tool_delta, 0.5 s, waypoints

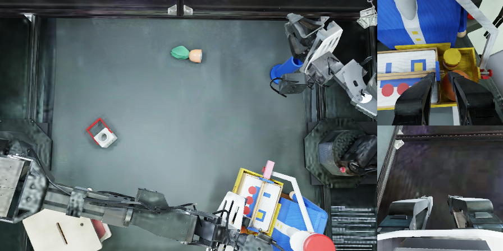R 242 573 289, -54 26 80, -15 -97 21, 22. L 158 660 -168, 68 70 -23, -35 3 -94, 18. Camera 835, 4 99 11, 100 -4 0

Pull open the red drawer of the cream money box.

R500500500500500500501 L415528419506463470510
